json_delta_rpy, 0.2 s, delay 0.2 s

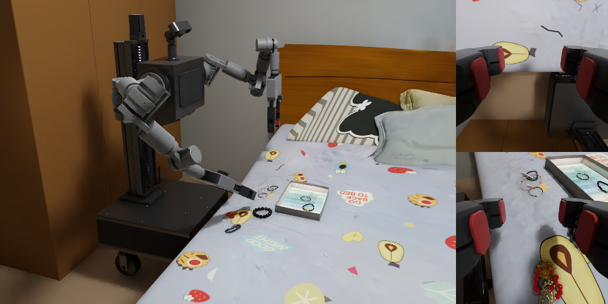R 471 -152 613, 32 76 -56, 93 -36 4, 106. L 469 422 753, 4 -3 -100, -1 -100 3, 106. Base. Camera 975 -1689 1391, -33 88 -34, 94 35 0

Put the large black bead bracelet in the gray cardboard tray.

{"right": {"position": {"x": 35.1, "y": -16.7, "z": 3.3}, "rotation": {"roll": 2.2, "pitch": -0.9, "yaw": -3.2}}}
